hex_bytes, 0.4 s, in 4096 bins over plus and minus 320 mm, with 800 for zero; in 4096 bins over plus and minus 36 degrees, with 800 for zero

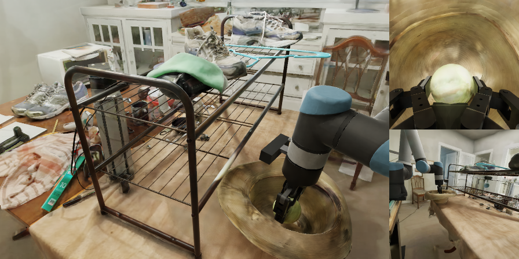R 204 483 450, -8 99 6, 67 1 75, 60. Camera 553, -1 50 86, 100 3 0

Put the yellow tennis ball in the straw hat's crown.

8007FF816800800800C2E
